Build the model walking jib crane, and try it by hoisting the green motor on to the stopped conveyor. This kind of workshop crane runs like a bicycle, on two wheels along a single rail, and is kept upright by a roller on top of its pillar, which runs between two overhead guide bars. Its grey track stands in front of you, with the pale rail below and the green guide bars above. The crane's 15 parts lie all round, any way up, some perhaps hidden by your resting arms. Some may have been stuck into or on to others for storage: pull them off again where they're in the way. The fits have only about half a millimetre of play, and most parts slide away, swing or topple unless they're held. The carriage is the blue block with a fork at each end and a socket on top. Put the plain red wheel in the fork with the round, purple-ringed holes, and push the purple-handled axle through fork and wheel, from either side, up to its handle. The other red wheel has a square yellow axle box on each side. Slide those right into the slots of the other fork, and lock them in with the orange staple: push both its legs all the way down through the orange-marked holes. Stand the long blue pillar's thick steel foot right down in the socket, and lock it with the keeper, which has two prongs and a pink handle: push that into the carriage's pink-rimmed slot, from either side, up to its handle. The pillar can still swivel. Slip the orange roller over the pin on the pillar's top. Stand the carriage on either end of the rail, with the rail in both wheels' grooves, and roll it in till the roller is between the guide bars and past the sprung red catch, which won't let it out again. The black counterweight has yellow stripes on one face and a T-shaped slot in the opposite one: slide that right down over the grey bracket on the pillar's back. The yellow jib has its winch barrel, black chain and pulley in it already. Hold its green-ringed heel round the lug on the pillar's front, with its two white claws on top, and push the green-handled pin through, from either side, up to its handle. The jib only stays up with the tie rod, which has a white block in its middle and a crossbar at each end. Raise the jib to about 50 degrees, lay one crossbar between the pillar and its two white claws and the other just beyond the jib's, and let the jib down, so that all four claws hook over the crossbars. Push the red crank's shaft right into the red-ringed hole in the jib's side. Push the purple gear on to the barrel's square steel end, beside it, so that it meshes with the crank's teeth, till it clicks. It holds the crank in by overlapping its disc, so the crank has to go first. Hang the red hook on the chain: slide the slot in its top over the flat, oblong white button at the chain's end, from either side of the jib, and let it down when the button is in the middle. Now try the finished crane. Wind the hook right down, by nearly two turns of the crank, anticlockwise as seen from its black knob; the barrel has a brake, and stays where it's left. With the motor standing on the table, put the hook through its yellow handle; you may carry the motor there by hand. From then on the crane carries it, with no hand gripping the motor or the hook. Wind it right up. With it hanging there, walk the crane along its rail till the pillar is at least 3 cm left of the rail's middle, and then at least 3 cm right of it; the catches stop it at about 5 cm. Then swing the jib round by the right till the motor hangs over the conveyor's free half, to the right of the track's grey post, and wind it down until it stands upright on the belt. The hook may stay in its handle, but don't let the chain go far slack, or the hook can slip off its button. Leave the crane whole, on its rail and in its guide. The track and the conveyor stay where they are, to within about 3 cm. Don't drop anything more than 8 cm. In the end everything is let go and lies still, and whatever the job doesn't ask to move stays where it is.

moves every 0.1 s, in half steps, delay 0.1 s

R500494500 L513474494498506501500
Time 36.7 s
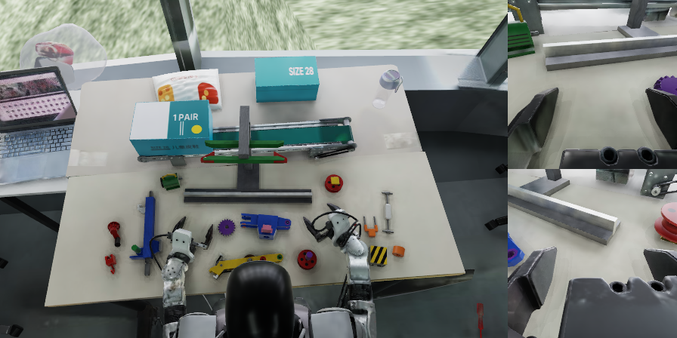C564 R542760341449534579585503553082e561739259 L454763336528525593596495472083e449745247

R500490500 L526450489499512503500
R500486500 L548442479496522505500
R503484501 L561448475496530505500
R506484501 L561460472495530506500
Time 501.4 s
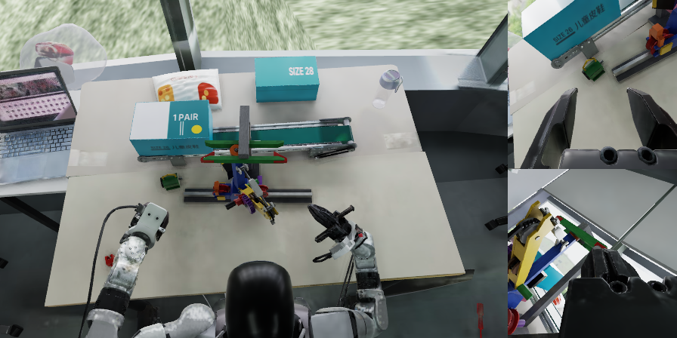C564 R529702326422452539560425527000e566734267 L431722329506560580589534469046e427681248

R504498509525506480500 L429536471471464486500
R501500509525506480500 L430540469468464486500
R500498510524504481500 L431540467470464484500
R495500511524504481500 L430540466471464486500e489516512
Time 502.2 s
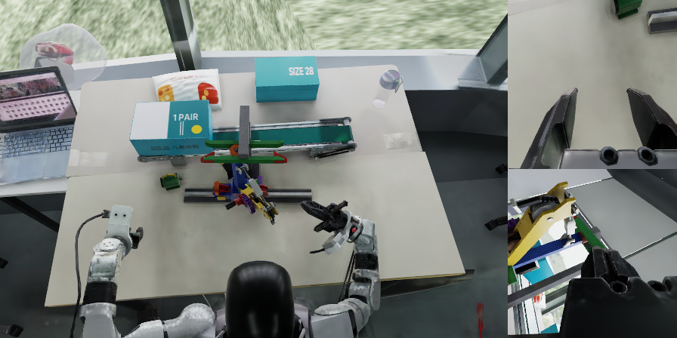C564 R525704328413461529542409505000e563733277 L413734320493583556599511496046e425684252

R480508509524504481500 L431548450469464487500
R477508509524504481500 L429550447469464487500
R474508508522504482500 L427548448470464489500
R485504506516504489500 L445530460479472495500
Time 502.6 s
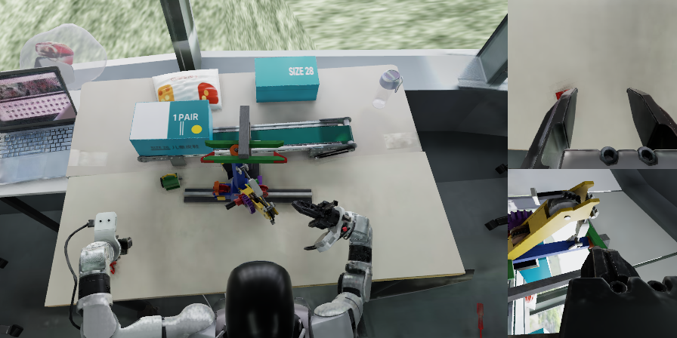C564 R519706329408468524531405491000e558733283 L403745312493593537599501516046e423688258

R486502505515504490500 L449528462481476496500
R485500503513502491500 L454530461481478496500
R481498501513502491500 L451534461481478496500
R487496502512502492500 L458524464484480499500
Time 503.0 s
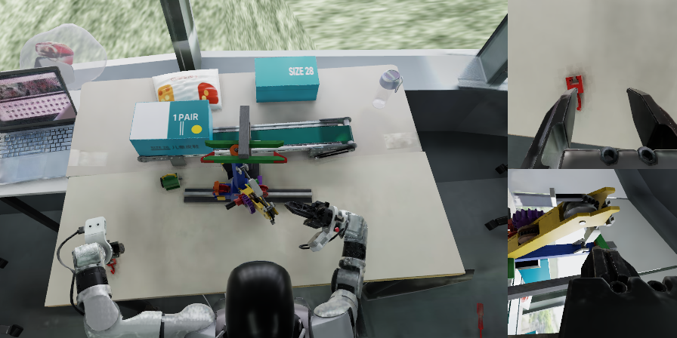C564 R515708329407473523524404485000e555733285 L397750308495596527596498527046e422692262

R489494498509502496500 L464524469487484502500
R491492497506502498500 L470524474490488502500
R492492496 L475524478490492502500
R493492497 L476520480491492504500
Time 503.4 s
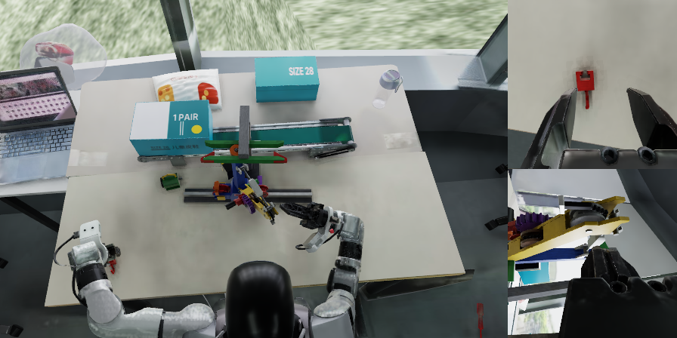C564 R513708328406474522522404482000e552734285 L395753306495597523595497532046e422695265

R494492499 L476518480491492504500
R494492499503500501500 L476518480492492503500
R494494499 L475518478492494503500
R496494498 L478514479493494505500
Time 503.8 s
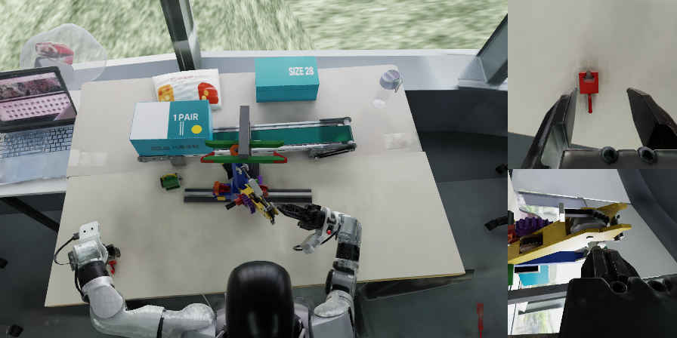C564 R511708328406474522522404481000e552735284 L394756306496598521594496534046e422696267

R500494500 L481510479492496506500
R503492501 L485506481493496505500
R504494502 L486502483493496505500
R504494502 L485502481493496505500
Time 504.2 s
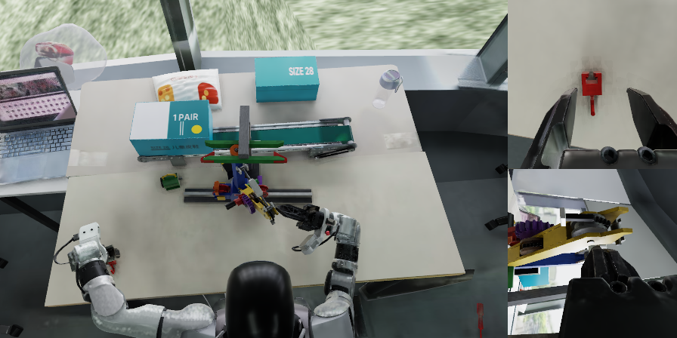C564 R511708327406475522522404481000e551736284 L393757306496598521594497535046e422697267

R504494502 L485502481493496505500
R502494503 L485502481493496505500
R502492503 L486502483493496505500
R504492502 L486502483493498505500
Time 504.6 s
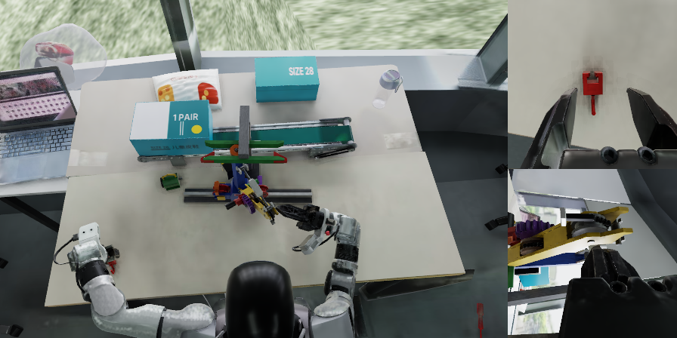C564 R511708327406475522522404481000e551736284 L393757306496598520594497535046e422697268

R501492502 L486504483495498503500
R501492502 L485504481496496505500
R501492502 L486502483496496505500
R503492501 L489502484495496503500
